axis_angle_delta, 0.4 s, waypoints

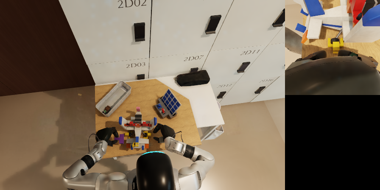R 262 -48 65, 7 75 -65, 100 -10 0, 22, tips -29 69 130, -28 97 125, -56 43 54. L 250 170 84, -4 -50 -86, 100 -8 0, 13, tips 6 75 128, 2 92 130, 43 42 58. Camera -32 39 1115, 47 -3 -88, -7 -100 0

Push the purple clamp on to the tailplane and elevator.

right position: 0.0 0.0 0.0; gripper: 2.8; thumb: 0.0 0.1 0.0
left position: 0.2 -1.1 -0.4; rotation: -0.28 -0.53 -0.80 0.7; gripper: 0.0; index: 0.0 0.0 0.0
